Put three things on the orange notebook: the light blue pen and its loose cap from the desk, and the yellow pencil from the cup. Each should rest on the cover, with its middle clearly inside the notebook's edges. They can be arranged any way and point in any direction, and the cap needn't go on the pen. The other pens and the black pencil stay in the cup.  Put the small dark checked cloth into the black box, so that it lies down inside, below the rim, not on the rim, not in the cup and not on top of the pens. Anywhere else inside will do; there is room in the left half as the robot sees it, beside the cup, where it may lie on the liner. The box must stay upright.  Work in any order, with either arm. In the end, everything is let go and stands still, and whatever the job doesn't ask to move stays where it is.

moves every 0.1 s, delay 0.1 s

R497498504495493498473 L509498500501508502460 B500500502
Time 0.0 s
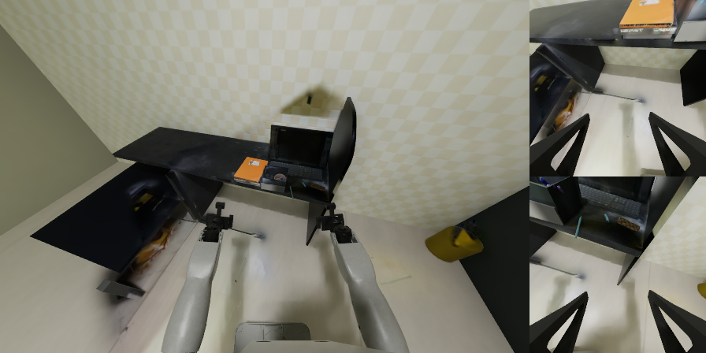C544 R586681362507562578599487501089e580650212 L441682363493562578599514498089e448650212 E500544

R495498506491486497473 L518496501501516503460
R499493511489483495484 L519495501501520505460
R509488514490484493500 L512494502501519506460
R506489513490484493500 L512494502502519506476
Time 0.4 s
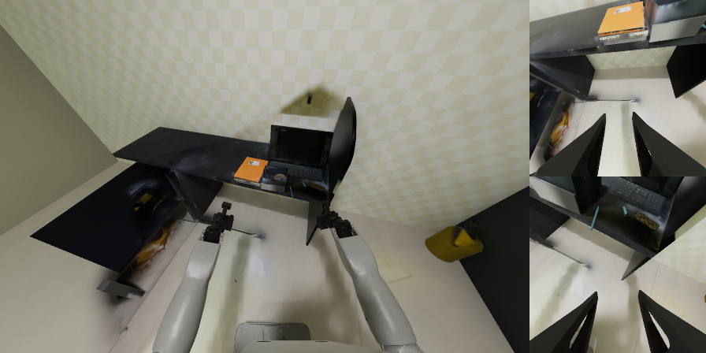C544 R581681365493573569596486524061e593647219 L450681363510561579595518474025e437647212 E500544

R502491512490483494500 L515494502502519506491
R504492512489484494500 L516493503502519506500
R506491513489484494500 L515492504502519506500
R508488515490484494500 L514492505502519505500
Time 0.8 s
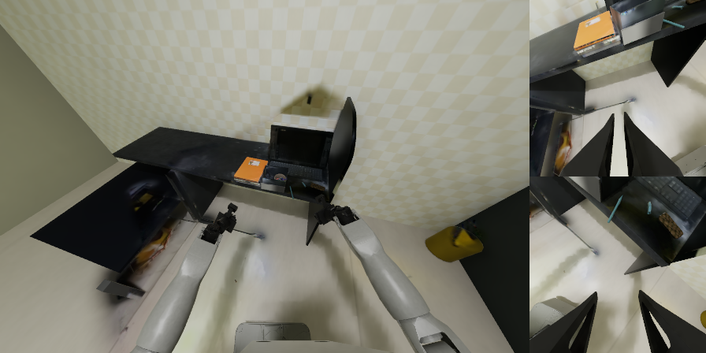C544 R577680368481583553586488550061e611639233 L459679362527560575583525450014e424644215 E500544

R507487516491484494500 L514493505502519505500
R507488515491485493500 L514493505502519506500
R505489515490484493500 L515493504502519506500
R504489515489483494500e522463548 L515492505502519505500
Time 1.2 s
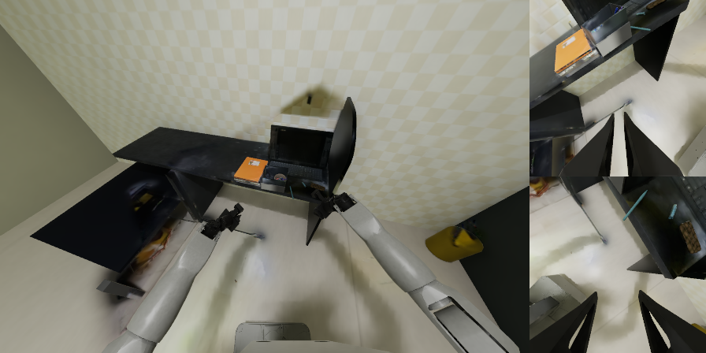C544 R575678371476590536572491569061e622628249 L468678362543561567564531430014e414639222 E500544

R504488516488482494500e516461550 L515492506502519505500
R504487518488481494500e511460552 L514492506502519506500
R502486518487479494500e504459555 L515491506502519505500
R504488515491485495500e502469541 L516490506502518505500
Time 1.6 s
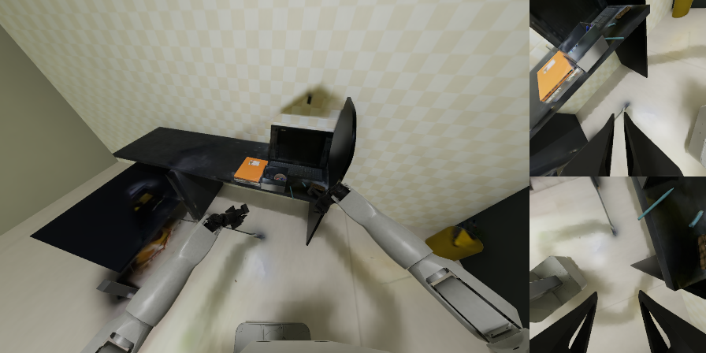C544 R573677374475595520556498582061e626619262 L476676361557563553540536416014e409635230 E500544

R506489512494491496500e501479527 L516491507502518505500
R508490509498496497500e501489514 L517491506502519505500
R506493505 L516491507503519505500
R503502498 L515490508503519505500
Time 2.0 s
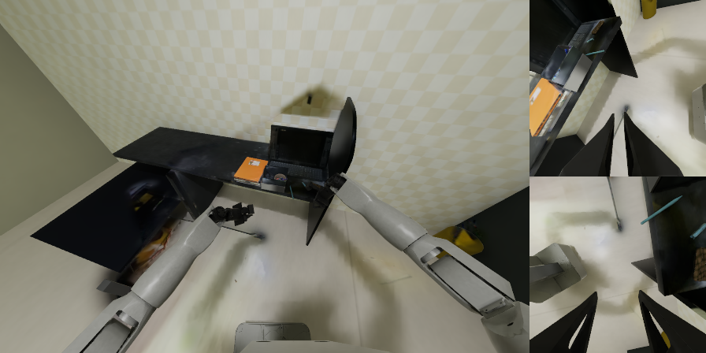C544 R574672379477596514549499587061e626613270 L485674361565566538513540409014e407631241 E500544

R502504495 L517491507502519505500
R502503496 L517490507502519505500
R502502497 L518490508502518505500
R502501499 L521489507502519504500
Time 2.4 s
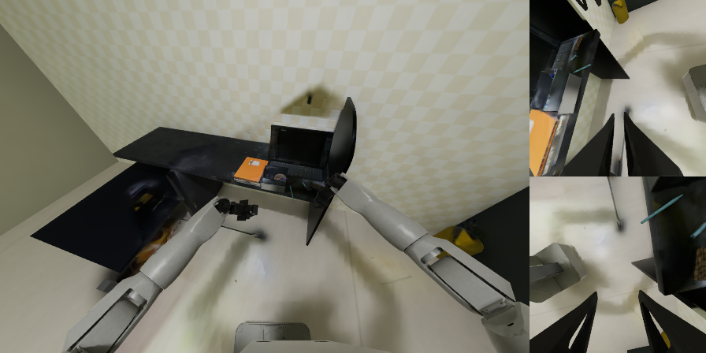C544 R574674378477596513549500587061e626613270 L490673361568569523489541410014e408628250 E500544

L522490506502519504500
L522490507503519504500
L521490507503519504500
L520490506502518504500
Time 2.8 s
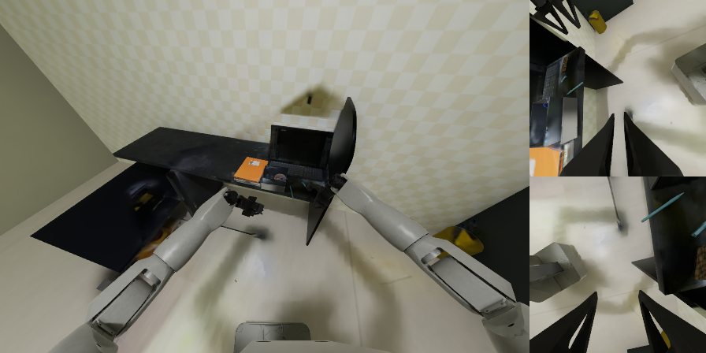C544 R574674378477596513549500587061e626613270 L500671361568574504459542419014e414625262 E500544

L517491506502514503500
L514492506502511503500
Re496505498 L507495504501507502500
Re496505498 L506497503500506502500
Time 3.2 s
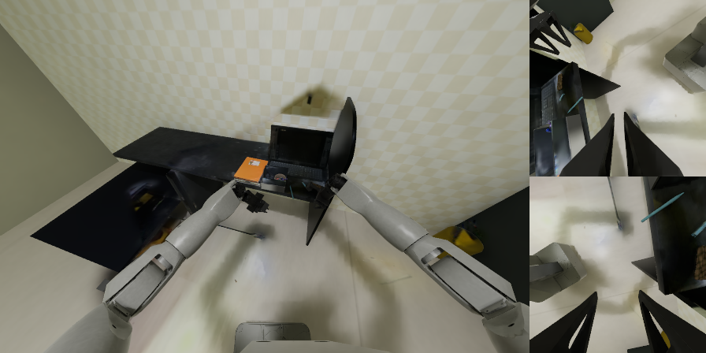C544 R575674377478597513549500587061e626613270 L505668362565576494445542428014e418623269 E500544

R498501499 L506497503500506502500
R495502499 L507497504500507502500
R497500500 L509495504501507501500
R498499501 L509495503501507501500
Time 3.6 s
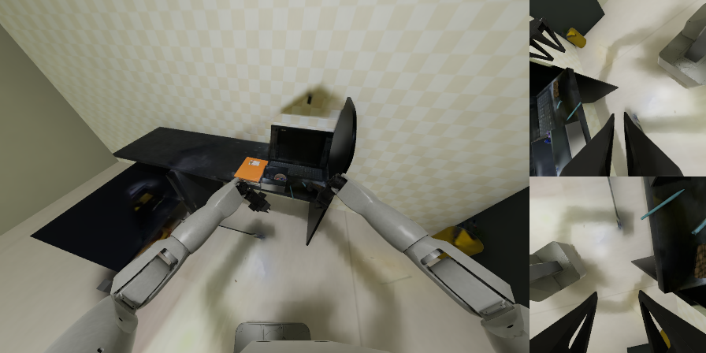C544 R575674377478597513549499587061e626614269 L507668362562578489438540432014e421622272 E500544

L507496503501505501500
L504497503
L502498503
L500499502
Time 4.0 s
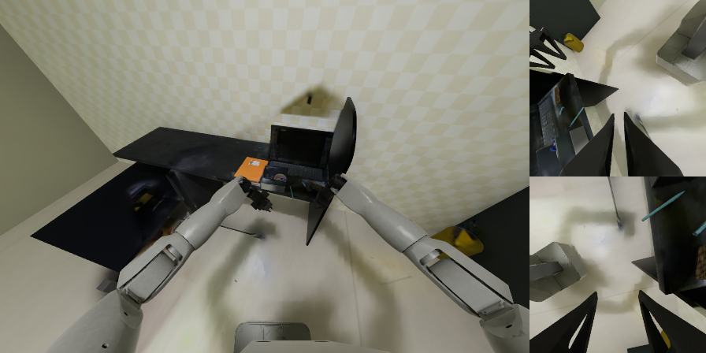C544 R575674377478597513549500587061e625614269 L509667362561578487434541436014e423621275 E500544

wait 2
B505502498
B509504497
B514507496
B517508495
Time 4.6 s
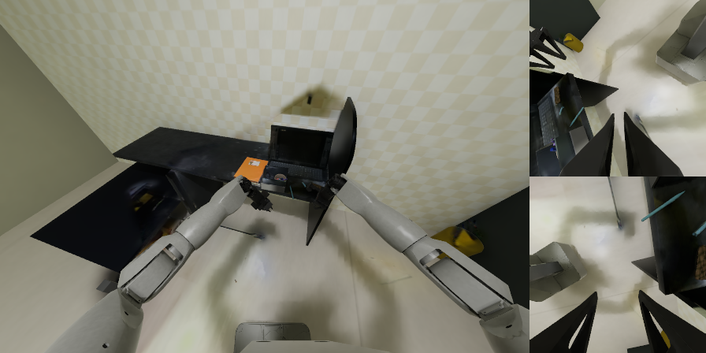C544 R574674378478597513549500587061e625614270 L509667363561578486434540436014e423621276 E500544

B518509494
B518509494
B518509494
B518509494
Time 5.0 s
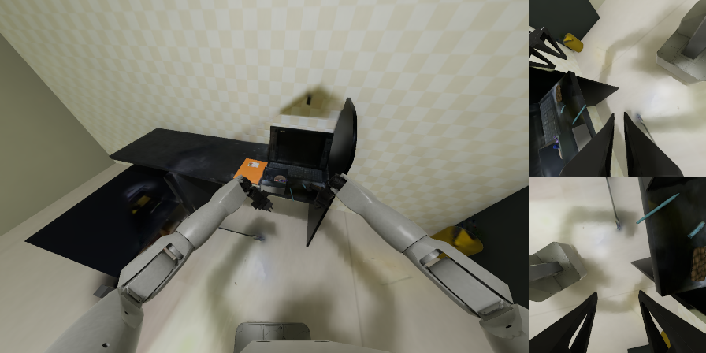C544 R576675377478597513549500587061e627615269 L511668363561578486434540436014e425622276 E500544

B518509495
B518510494
B518510494
B518510494
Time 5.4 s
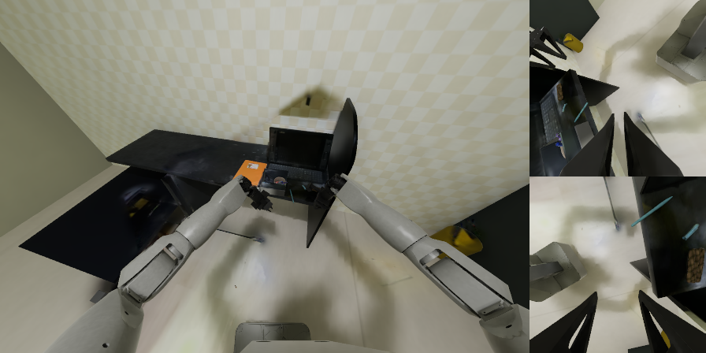C545 R575681375478597513550500587061e624621266 L509674361561578486434540437014e423628274 E500544

B518509494
B518509495
B518509495
B518509494
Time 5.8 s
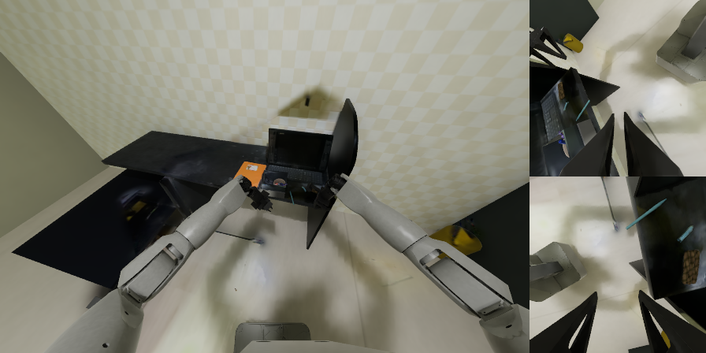C545 R576686374478597513550500587061e625626266 L510679361561578486434540437014e424632274 E500544

B518509494
B518509494
B518509494
B518509494
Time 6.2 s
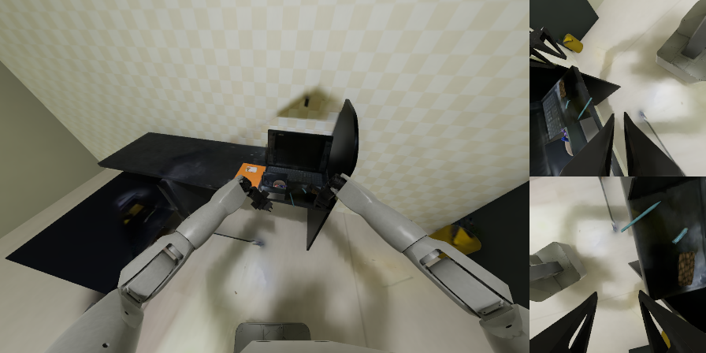C545 R575677373478597513549500587061e625617264 L510670358561578486434540437014e424623271 E500544

B518509495
B518509494
B518510494
B518510494
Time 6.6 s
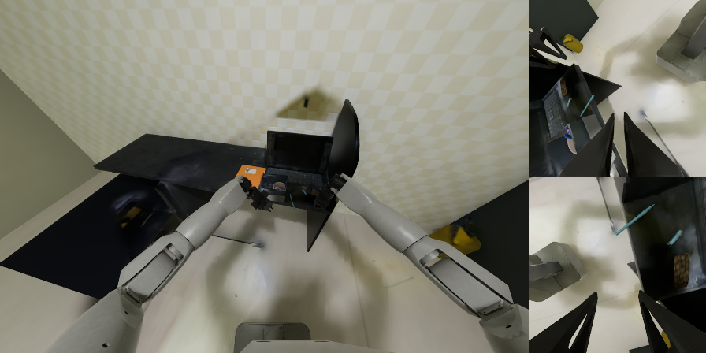C544 R577680376478597513550500587061e627620268 L512673362561578486434540437014e425626276 E500544

B518510494
B518509495
B517509495
B517509494
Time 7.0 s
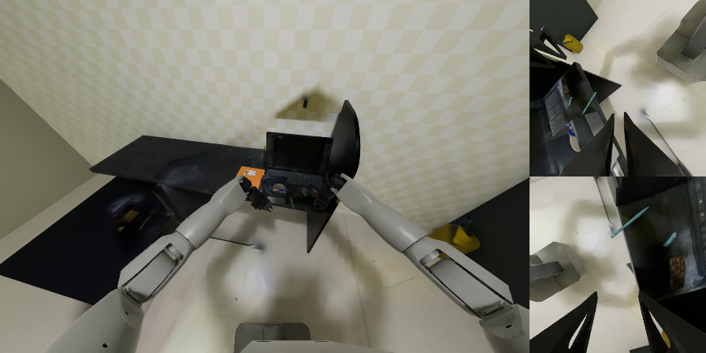C544 R579679378477597513549500587061e630619271 L514672364561578487435540436014e428625276 E500544

B517509494
B518509494
B518509494
B518509494
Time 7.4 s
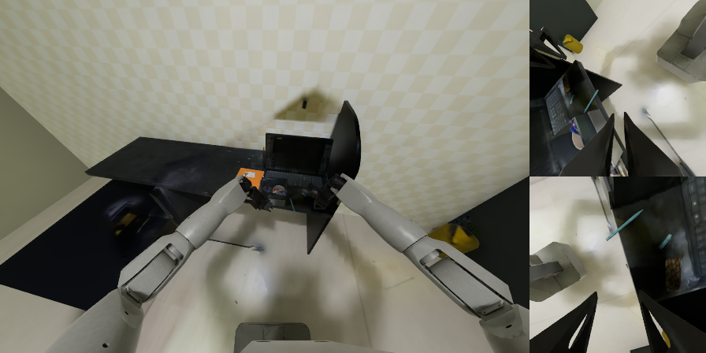C544 R573680376478597513550500587061e623620268 L507672362561578486434540437014e421626275 E500544

B518509494
B518510495
B518510494
B518510494
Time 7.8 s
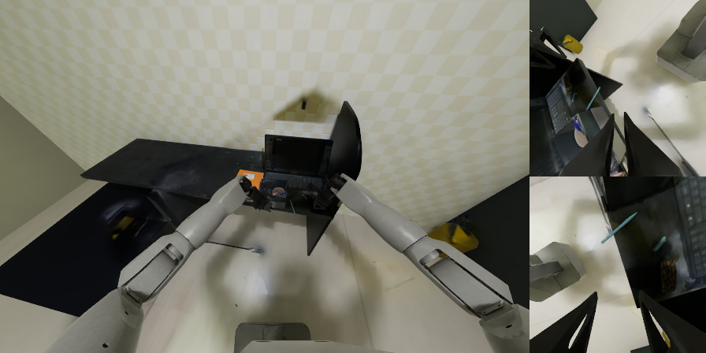C544 R578674374478597513549500587061e629614266 L513667360561578486434540436014e427621272 E500544

B518509494
B518509494
B518509495
B518509495
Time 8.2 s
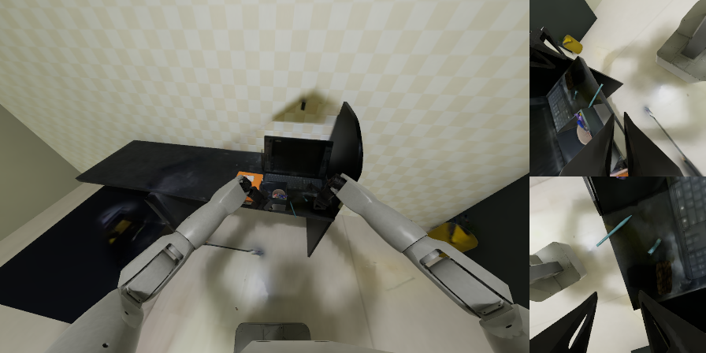C544 R574676374478597513549500587061e625616266 L509669359561578487434540436014e423622272 E500544

B518509494
B518509494
B518509494
B518510494
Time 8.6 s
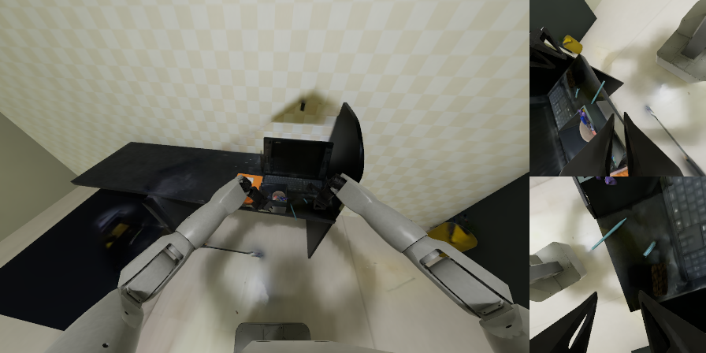C544 R577674375478597513550500587061e627614267 L511667361561578486434540437014e425621274 E500544

B518510494
B518510494
B518509494
B518509494
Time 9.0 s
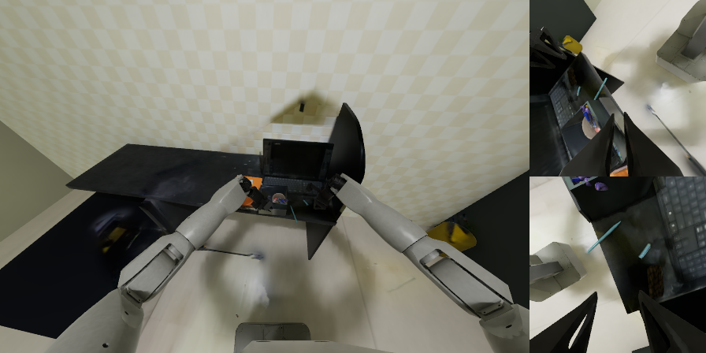C544 R575675377478597513550500587061e624615268 L509668362561578486434540437014e423621276 E500544

B517509495
B517509495
B517509495
B518509494
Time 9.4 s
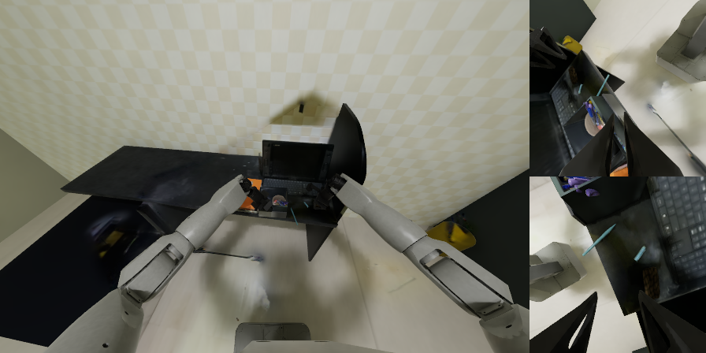C544 R578677371478597513549500587061e628617263 L512670356561578486434540437014e426624269 E500544

B518509494
B518510494
B518510494
B518510494
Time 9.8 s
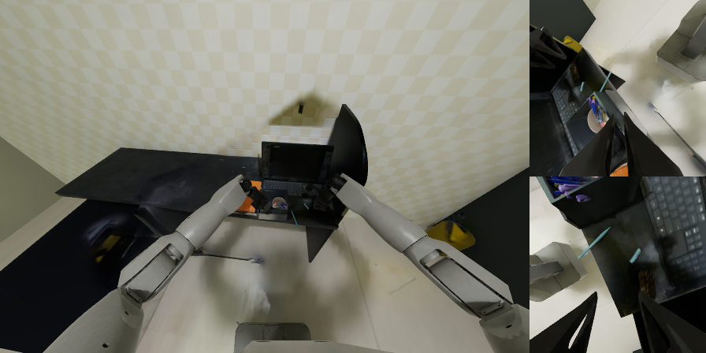C545 R575681376477597512548500588061e627621269 L510674360561578488435540435014e426628271 E500544

B518509494
B518509494
B518509494
B518509494
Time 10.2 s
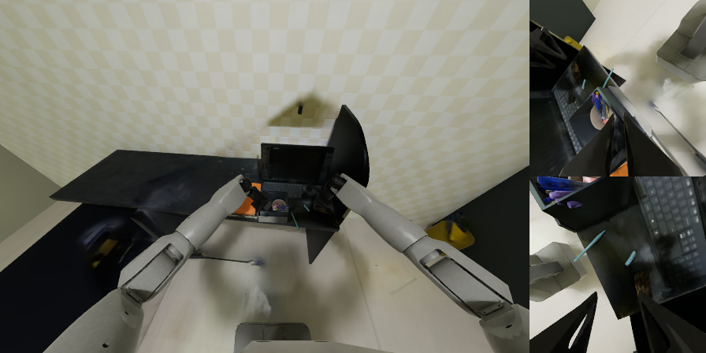C546 R578681377477597513548500588061e630621270 L513674361561578487435540435014e428627273 E500544

B518509495
B518510495
B517510494
B517510494
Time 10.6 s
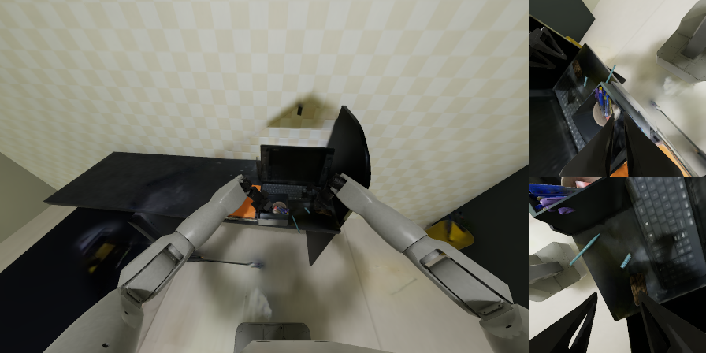C544 R575678377478597513550500587061e625618268 L510670363561578486434540437014e423624277 E500544

B517509494
B518509494
B518509494
B518509495
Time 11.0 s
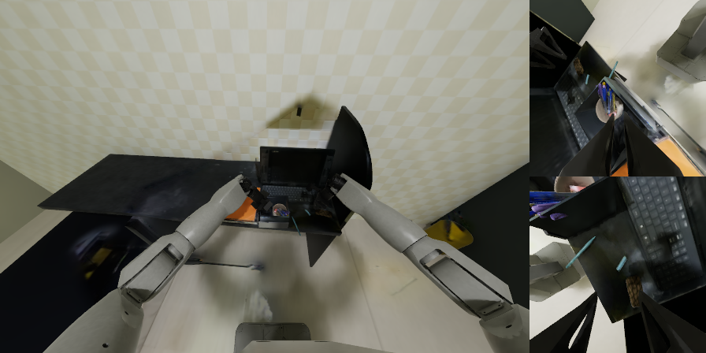C544 R573679376478597513549500587061e624619268 L508671361561578487434540436014e422625273 E500544

B518510495
B513507496
B509505498
B504503499
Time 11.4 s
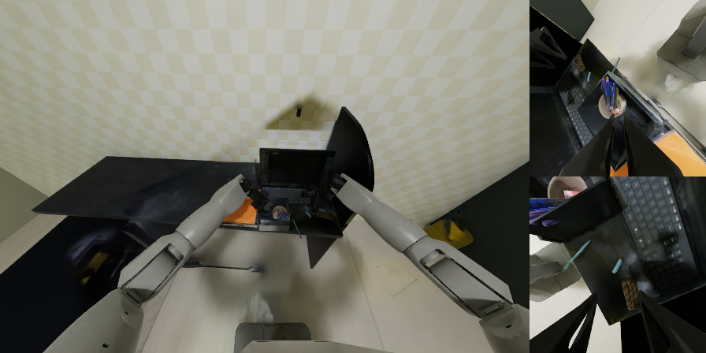C545 R575677377478597513549500587061e626617268 L510670362561578486434540436014e424624275 E500544

hold
hold
hold
R507508501499497497500 L503506500
R514515502497494493500 L507512501500501500500
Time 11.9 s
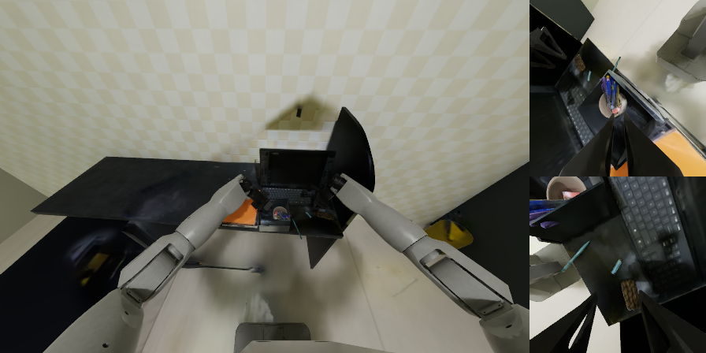C545 R576678376478597512548500588061e626617269 L510670362561578486434540437014e425624275 E500544

R519519503496493491500 L509516501
R518515507497493492500 L511517501
R516514508498492492500 L511516501500501500500
R516515507497492492500 L511515502
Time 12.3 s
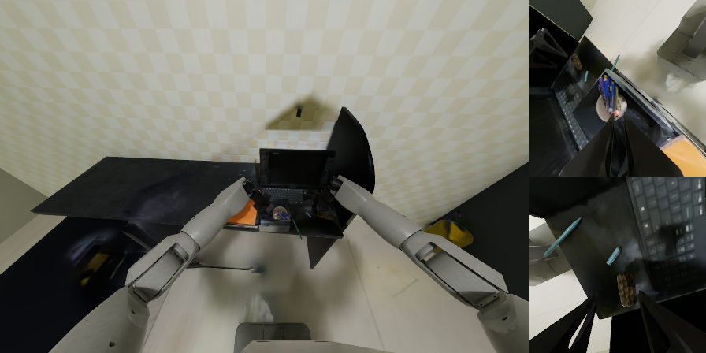C545 R583686376488599506539499592061e625615272 L513676362560578486433540437014e428625275 E500544

R508510503498496496500 L507509501
R506509504498496496500 L507507501
R506510503498495495500 L506507502500501500500
R508511504498495494500 L505509502
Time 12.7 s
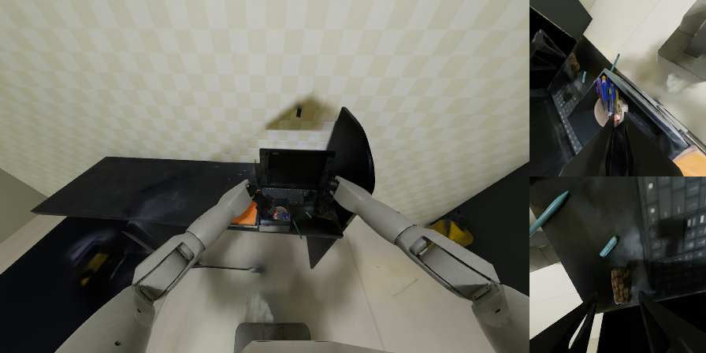C545 R587691377496600502532500595061e623613276 L515680363560578485433540438014e431626276 E500544

R502505503499497497500 L505505501
R499504502 L505504501
R500506501 L504504502
R501508501e493506499 L503505502
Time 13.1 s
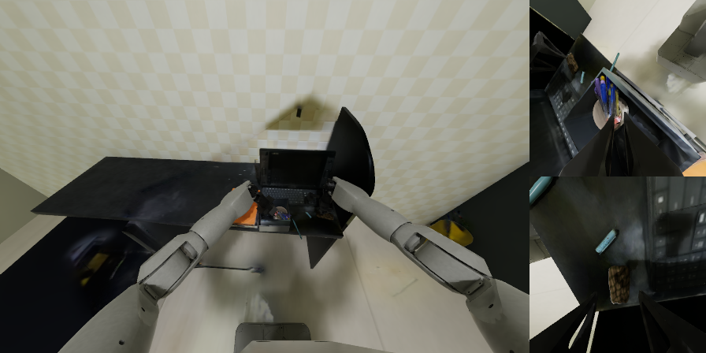C545 R589694378500600500529500596061e620613278 L517683363560578484432539438014e434626276 E500544

R500509501e493507499 L504505500501501500500
R498510499 L504504501
R497511497 L503503501
R498509498 L502503501
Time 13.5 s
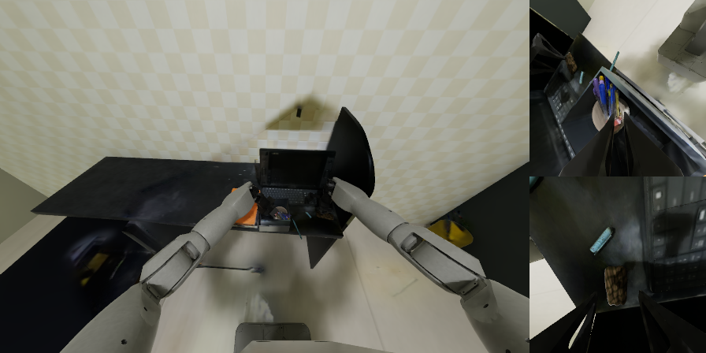C545 R590696379500600501529499596061e618614278 L518685363560578484432540439014e435626277 E500544

R499504499 L502501501
R498502500
hold
R498501500
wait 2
R498509499 L506506499499499500500
R498517499 L511512498
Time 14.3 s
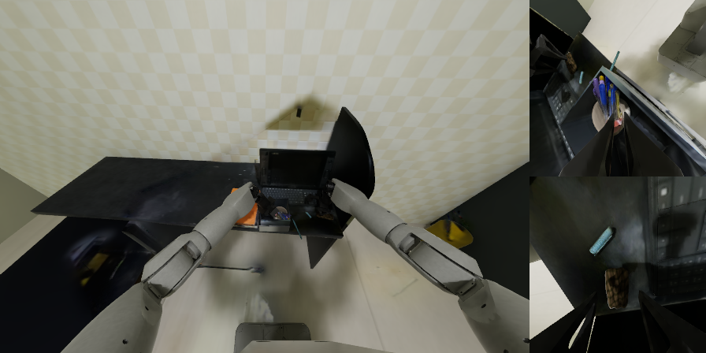C545 R590698379500600501528499596061e617615278 L519686364560578485432540438014e436626277 E500544

R498515497 L511511497
R497514496 L507505497
R499513498
R499513499
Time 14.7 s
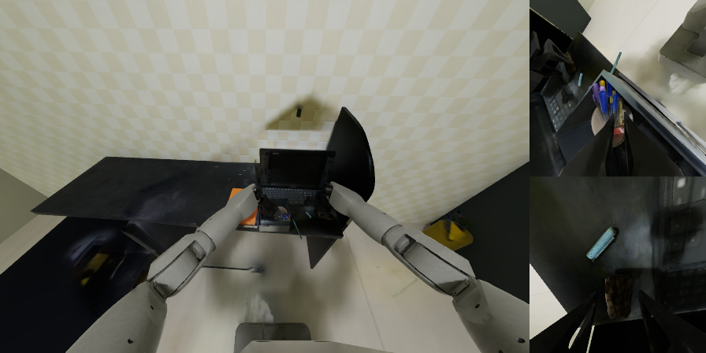C545 R589703378500600501528499596061e615617278 L522688363560578484432540438014e439627277 E500544

R499509499
R499507499 L501502499
R500506500 L502505499
R500505500 L503505499
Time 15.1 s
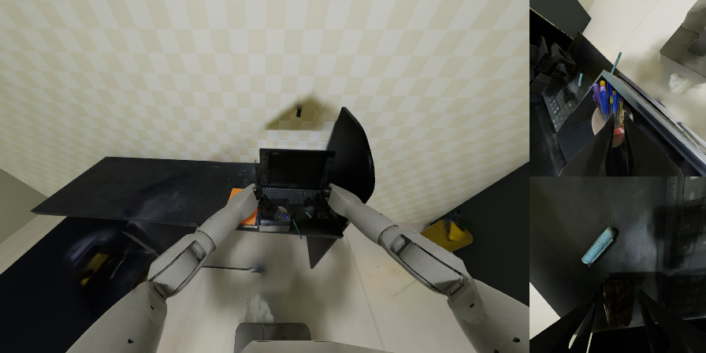C545 R589707378500600501528499596061e613617278 L522688363560578485432540438014e439627277 E500544

R499505499 L504506499
R499506499 L507505498
R499506499 L508505497
R500504499 L505503498
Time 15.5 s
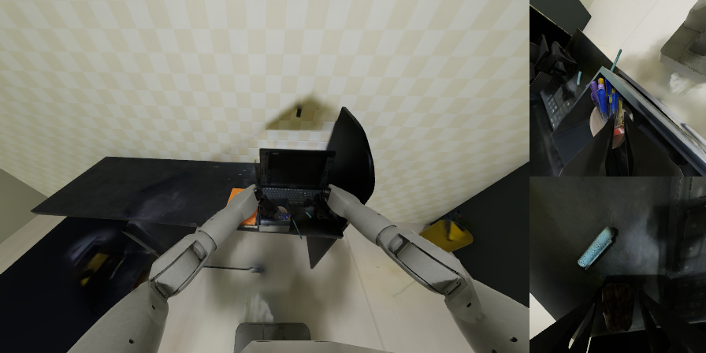C545 R589709379501600501528499596061e612618278 L523690363560579485433540438014e440627277 E500544

L503501499
R499502499500500501495 L501501499500500500495
R499502499500500501495 L501501499500500500495
R500501499500501500494 L501500499500500500495
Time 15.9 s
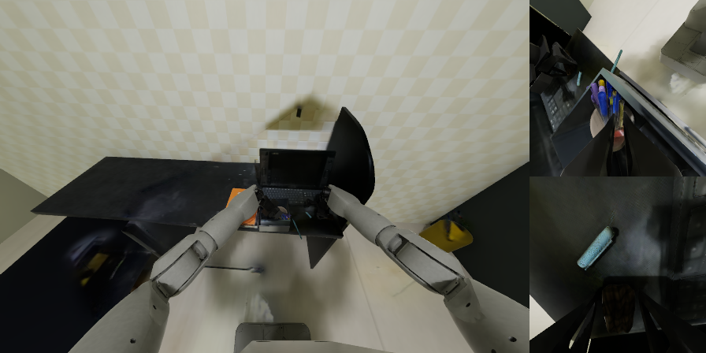C545 R589709378500600500528500596058e611618278 L523690363560579485433540438011e440627278 E500544

R500501500501500500494 L501500499500500500495
R500501501501500500495 L501500499500500500495
R501501502501500500494
R501501502501500499494
